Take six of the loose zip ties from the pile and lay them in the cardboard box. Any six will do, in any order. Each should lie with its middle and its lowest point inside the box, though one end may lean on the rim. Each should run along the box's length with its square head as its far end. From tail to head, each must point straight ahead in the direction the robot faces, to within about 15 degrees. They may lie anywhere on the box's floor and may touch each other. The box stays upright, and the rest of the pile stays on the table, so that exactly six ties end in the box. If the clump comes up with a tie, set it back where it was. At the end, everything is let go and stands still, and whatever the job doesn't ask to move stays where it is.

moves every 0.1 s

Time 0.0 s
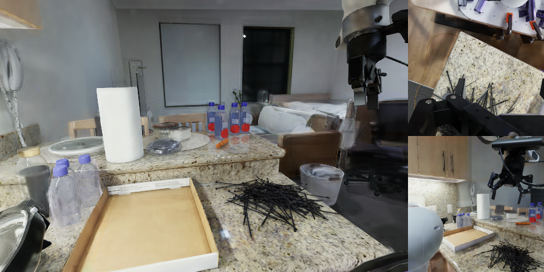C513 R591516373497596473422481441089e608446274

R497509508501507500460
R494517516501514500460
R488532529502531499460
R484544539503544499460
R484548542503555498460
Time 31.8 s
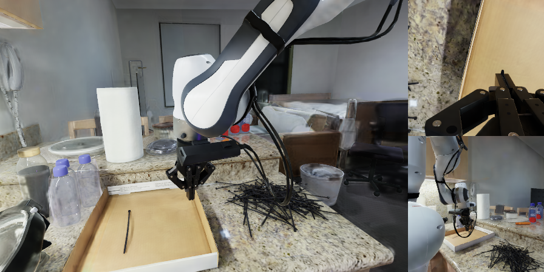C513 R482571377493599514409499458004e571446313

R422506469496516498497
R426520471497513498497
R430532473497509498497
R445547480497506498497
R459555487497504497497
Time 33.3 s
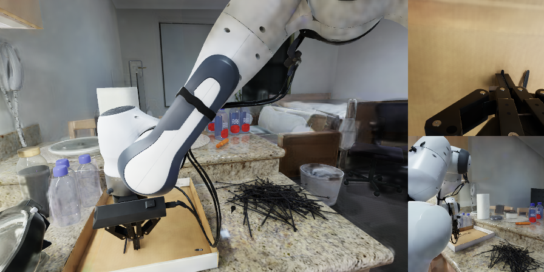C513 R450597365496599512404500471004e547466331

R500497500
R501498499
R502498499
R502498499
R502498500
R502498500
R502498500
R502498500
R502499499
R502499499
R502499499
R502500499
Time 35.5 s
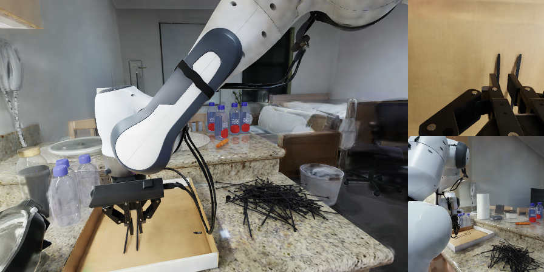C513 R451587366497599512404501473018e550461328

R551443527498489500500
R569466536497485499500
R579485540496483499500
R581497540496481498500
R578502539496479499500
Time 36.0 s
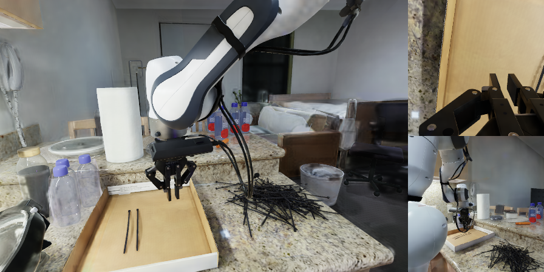C513 R473572380498600508408501460018e565451322

R574502539497477499500
R572501540497476500500
R572500542497476500500
R572500543497475500500
R573500543498475499500
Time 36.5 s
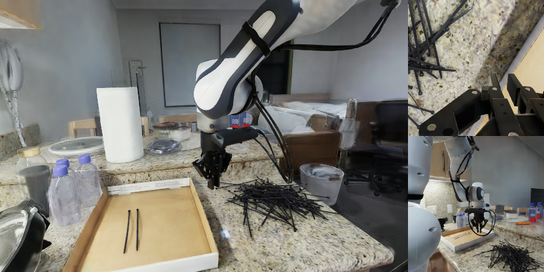C513 R504573398500600501424501434018e574448321

R573500542498476498500
R573499542497477497500
R572499542497477497500
R570500543498479497500
R569501545498480498500
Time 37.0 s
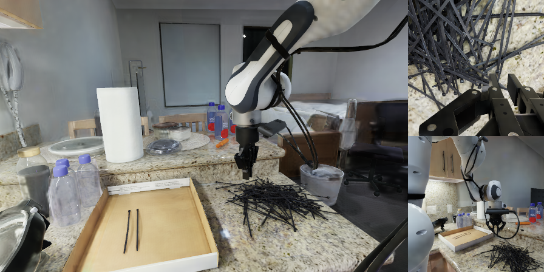C513 R533573413503600498444500417018e579447323

R562504543499483498500
R557507542499485498500
R547510538499489498500
R539513535499492498500
R529512529499494498500
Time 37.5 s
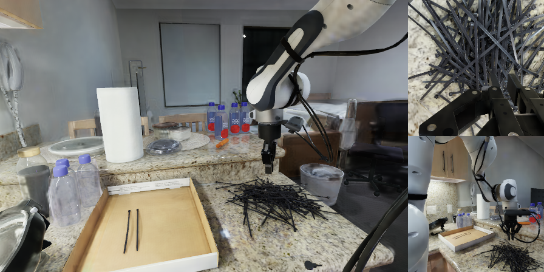C513 R553574423505600498454500411018e583448326

R521511525500495498500
R513508519500496499500
R507506516500496499500
R504505513501496499500
R503504512501497499500
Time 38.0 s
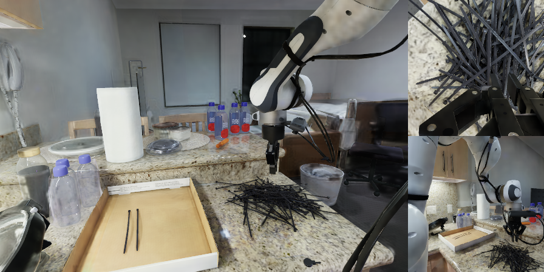C513 R556575426505600497455500411018e584449329

R503505512501497499500
R503505512500497499500
R503505510
R501504508
R500502504
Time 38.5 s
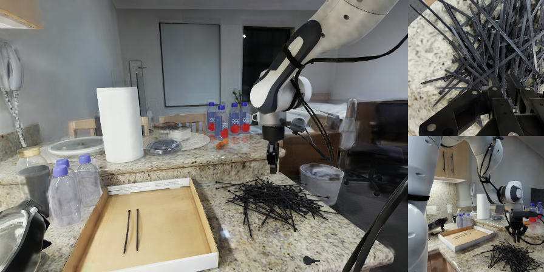C513 R557576429506600497457500410018e584450331

R498500501
R498499499
R499498498
R500498498
R501499498
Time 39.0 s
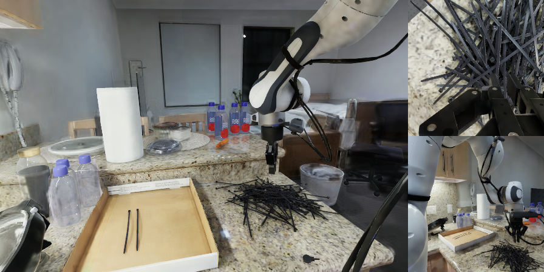C513 R557577429506600497457500410018e584451332

R501499498
R501499498
R501499498
R501498498
R501498499
R501498499
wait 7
R504506496
R509511494
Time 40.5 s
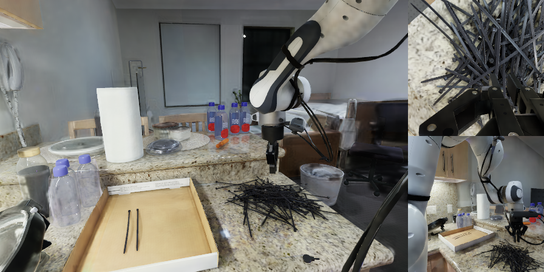C513 R557577429506600497457500410018e584451332

R515518491
R519521490
R516518494
R513518496503498501500
R509517499503498501500
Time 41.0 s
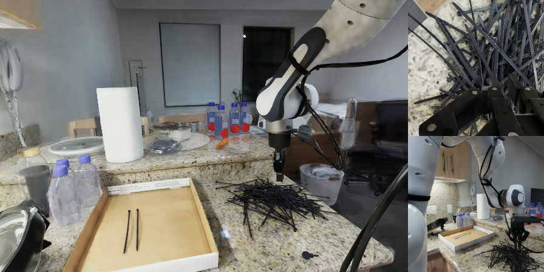C513 R563583425506600495456498410018e585451332

R508518499503498501500
R506514501503498501500
R504514503502498501500
R502514505
R501515506
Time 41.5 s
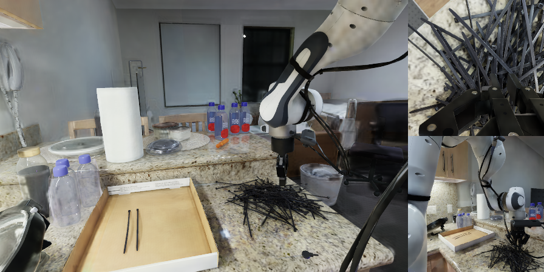C513 R564586423506600496456499410018e585451332

R501516507
R501517507
R501517507
R501514507
R500511506
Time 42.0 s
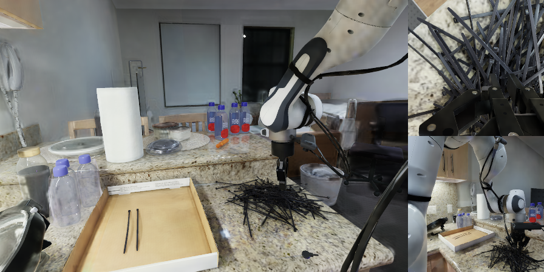C513 R565589423506600495457498410018e585452334

R500508506
R500507507
R500506507
R500506507
R500506505
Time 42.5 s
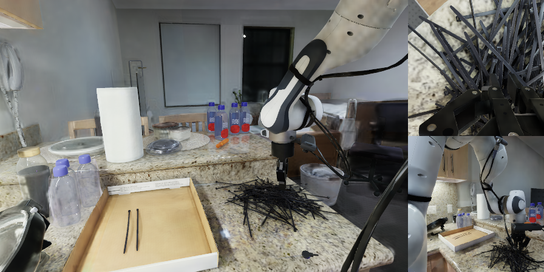C513 R565590424506600497457499410018e585452335

R500505503
R499503501
hold
R498499500
R499498500
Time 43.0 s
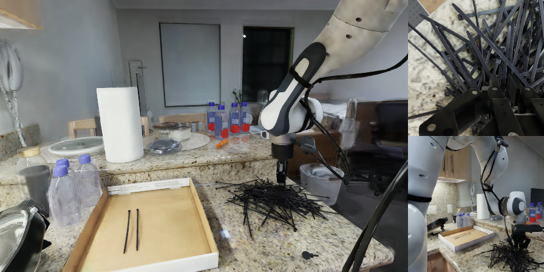C513 R565592425505600497458500409018e585453336

hold
hold
hold
hold
hold
hold
R500498500
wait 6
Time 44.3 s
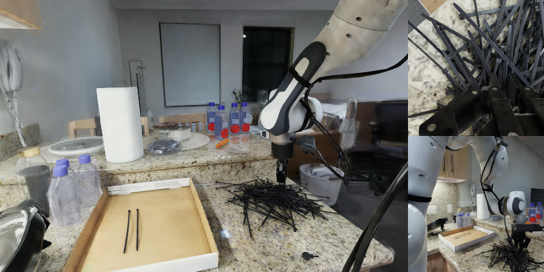C513 R565591425505600498458500409018e585453336

R500500499500500500483
R500500499500500500483
R500500499500500500486
R500500499500500500495
hold
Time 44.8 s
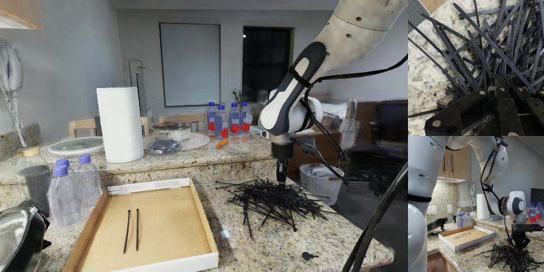C513 R565591425505600498458500409004e585453336

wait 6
R500486499
R500472499
R494455494
R487442490
R474452481
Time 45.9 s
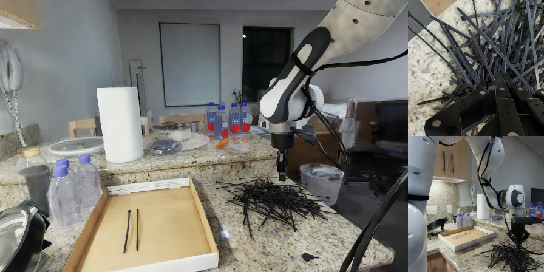C513 R564580424506600499458502409004e585449329

R465467474
R461484471
R472496476
R476500479498503501496
R480501482499503501496
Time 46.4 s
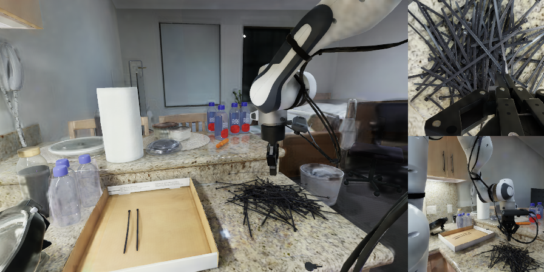C513 R553573417506600499460502408004e583446321

R480500483499503501496
R480499484499503501496
R483498487499503501496
R486498489499503501496
R488498490499503501496
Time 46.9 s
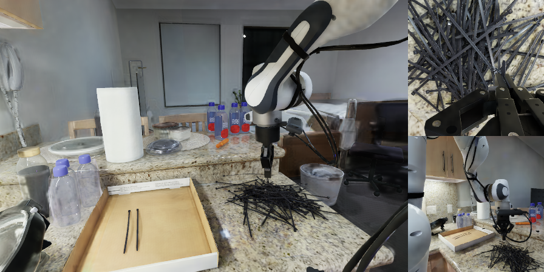C513 R547573413506600499460501409004e582445319

R489498490499503501496
R489498490
R488498490
R489499491
R492499493
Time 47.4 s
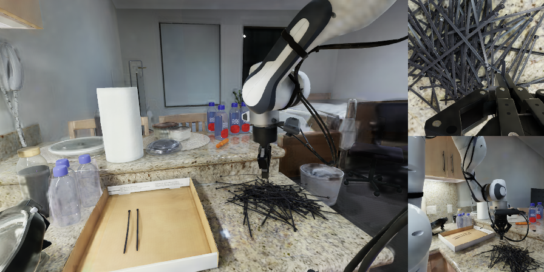C513 R544573410506600499459501409004e582445318

R494499495
R496499496
R496499496
R496499496
R497499497
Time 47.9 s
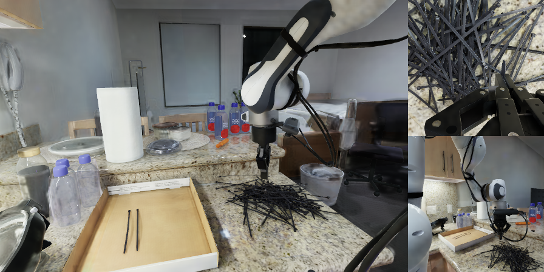C513 R543573410505600498458501409004e582445317

R498499499
hold
hold
R501500501
R501500501
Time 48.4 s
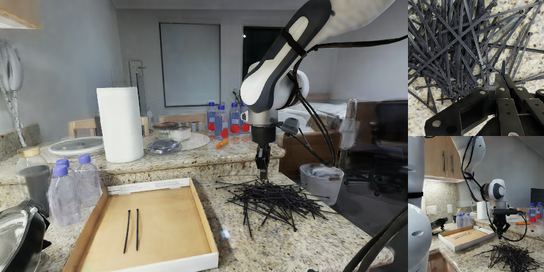C513 R543573409505600498457500410004e582445317

R501500501
hold
hold
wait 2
R487500495500502500496
R474500489500504500496
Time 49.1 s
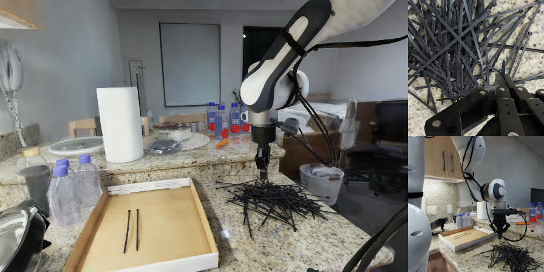C513 R542573409505600498456500410004e582445317

R451500478501510502496
R433499469502515503496
R421499464503521504496
R416498462504525504496
R415498464505528505496
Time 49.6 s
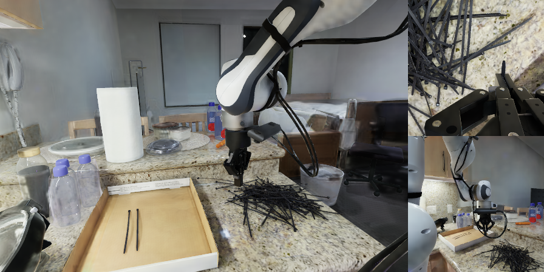C513 R517572395502600499437500422004e578445315

R415499466506530505496
R415500468506531505496
R414503469506530505496
R413506471506528504496
R412508472506527504496
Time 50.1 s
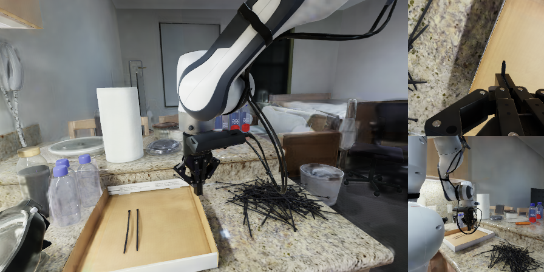C513 R487570379498600506413501451004e572447314

R413520474505523503496
R415532475504519503496
R429550481502512502496
R442563488501507501496
R459566497501503501496
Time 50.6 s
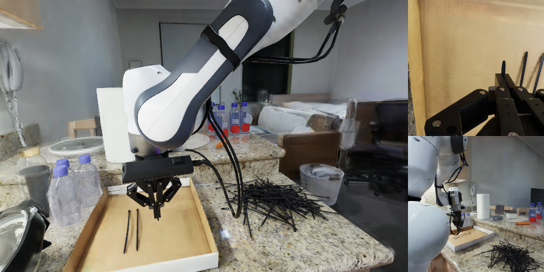C513 R463580368497599510405501469004e560454322

R471564503
R480552506
R485540506
R488525506
R490515505
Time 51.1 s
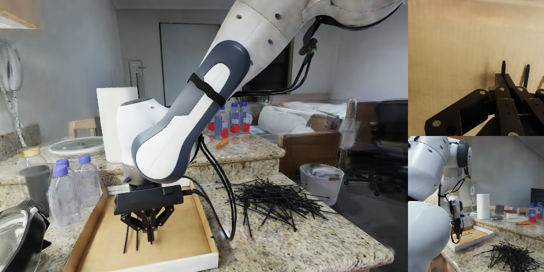C513 R459594368497600508405500470004e552461330

R491509504
R492508504
R493508504
R494508502
R496507501
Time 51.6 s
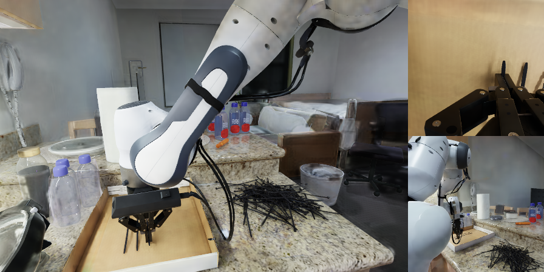C513 R457596368497599511405500469004e550462330

R497504501
R499501501
hold
hold
hold
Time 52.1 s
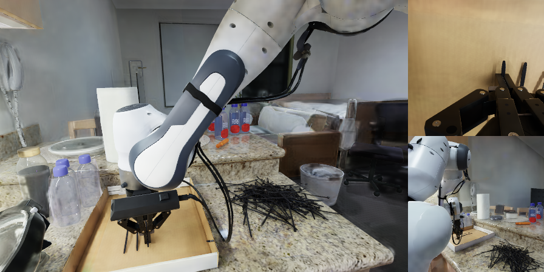C513 R456597369497599511405500469004e549463330

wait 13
R502500499
R502500499
R502501499
R502500499499500500514
R501500500499500500513
R501487500499500500513
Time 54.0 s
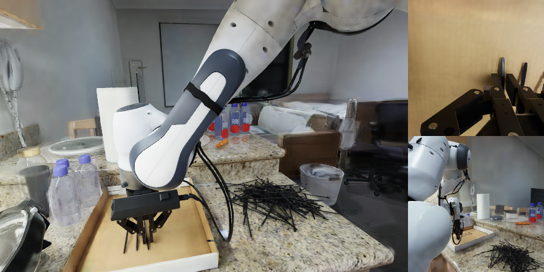C513 R456596369497599511405500469015e550462329

R501475500
R507453502499499500500
R515435504499497499500
R535435513500488499500
R554442520500480499500
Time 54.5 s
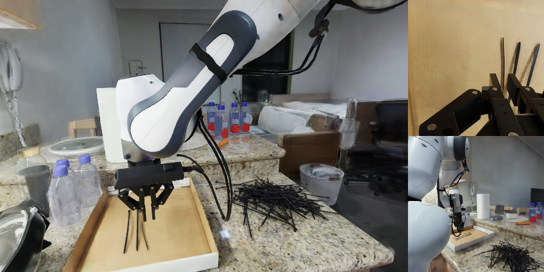C513 R460579372495599511407500464017e557456324

R571465526500473499500
R581483530500468499500
R582494530501463501500
R579499530501459502500
R573499529501458503500
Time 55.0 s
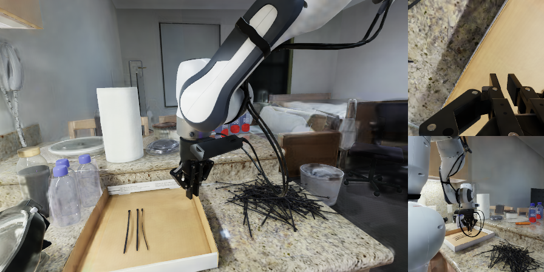C513 R489573385492599508429500429017e572447316

R553497521502468503500
R550496523502468503500
R533496516502476503500
R540496521502472503500
R529496518502478503500
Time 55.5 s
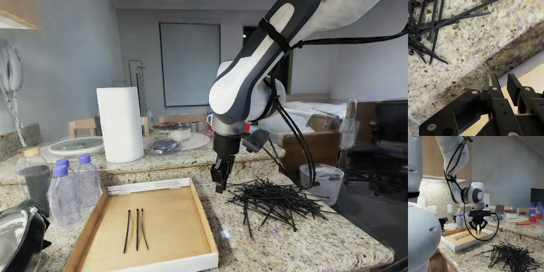C513 R508573392489599505459500409017e578444312

R540496524502473504500
R529496519502479503500
R541496525501474503500
R552496530501469503500
R563497534500465503500
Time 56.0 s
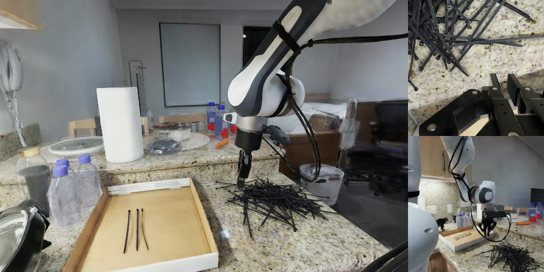C513 R525573400486599501491500400017e581444311

R570498537500465503500
R564500535500470503500
R555500533499475503500
R541502530499482503500
R532504529499488503500
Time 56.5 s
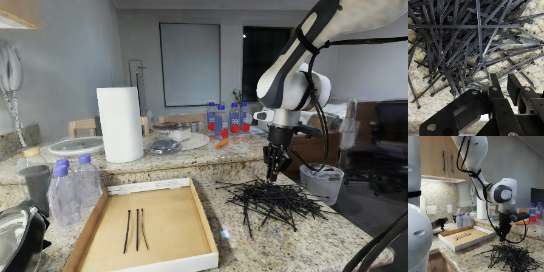C513 R550574409485599497523500403017e585444314

R521506525499493503500
R515506522499496502500
R506504517499497502500
R501502515
R498500513
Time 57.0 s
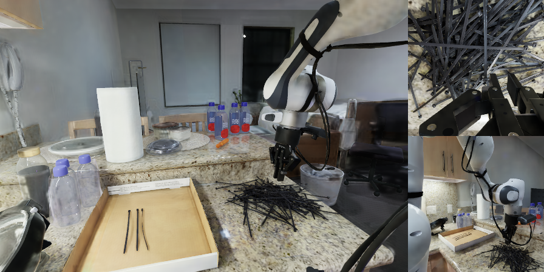C513 R556575412485599496526500404017e586445317

R497500512
R497500512
R497500511
R498500510
R499501507
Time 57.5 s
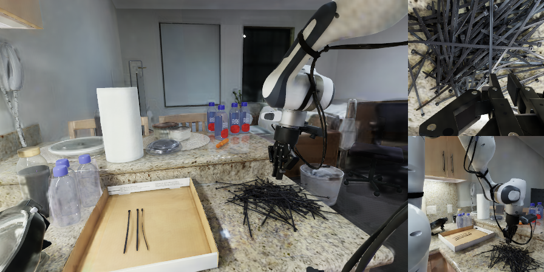C513 R555575415484599496527500404017e585445319

R499501504
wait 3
R500499498
R500499498
R500499498
R500499498
R500499498
R500499498
R500499498
R500499498
R500499498
R500499498
R500499498
R500500498
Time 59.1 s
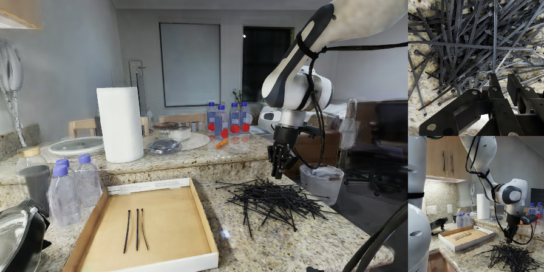C513 R555575416483599495528500404017e585446320

hold
hold
hold
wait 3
R499508501
R499516501
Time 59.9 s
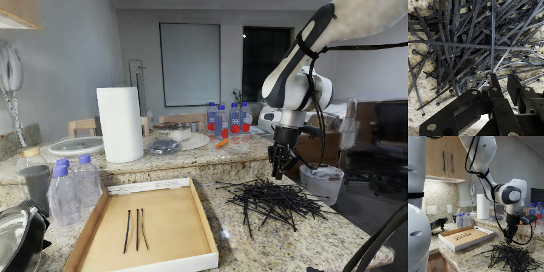C513 R555575415483598495528500404017e585445320

R498525502
R498530505
R498532507
R498525507
R497522508
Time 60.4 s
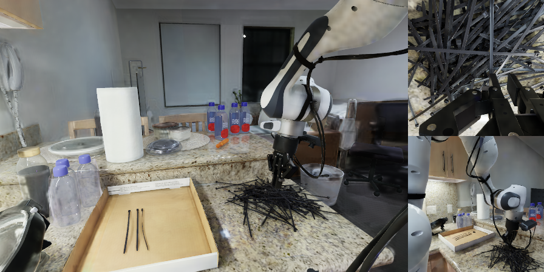C513 R555583414483598494527499404017e584447323

R497518507
R497517507
R497516507
R497515507
R497515506
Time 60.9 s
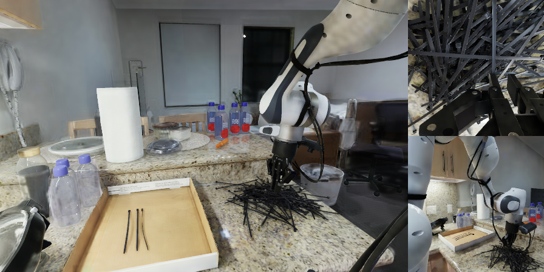C513 R555587414484598494527499404017e584448326

R497515506
R497514506
R497512506
R497510506
R497508506
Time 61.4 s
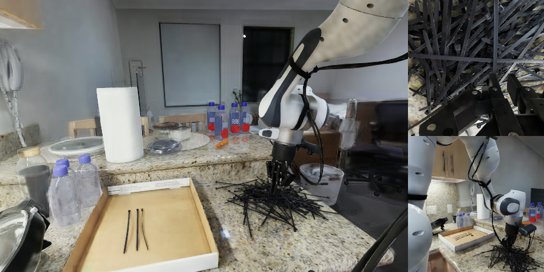C513 R554589414484598494527499404017e583449328

R497507506
R498506505
R499504504
R499502504
R500500503
